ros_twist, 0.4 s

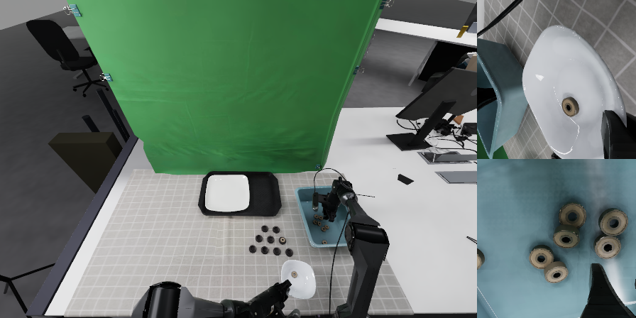R 421 -375 43, -2 1 -100, 97 -25 -2, 29. L 106 -124 84, 40 -63 -66, -37 55 -75, 3. Camera -48 33 923, 69 1 -72, 0 -100 -2

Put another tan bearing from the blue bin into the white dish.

right_twist: {linear: {x: -0.002, y: -0.001, z: 0.002}, angular: {x: 0.00, y: 0.00, z: 0.00}}
right_gripper: {position: 0.029}
left_twist: {linear: {x: 0.000, y: 0.000, z: 0.000}, angular: {x: 0.00, y: 0.00, z: 0.00}}
left_gripper: {position: 0.000}
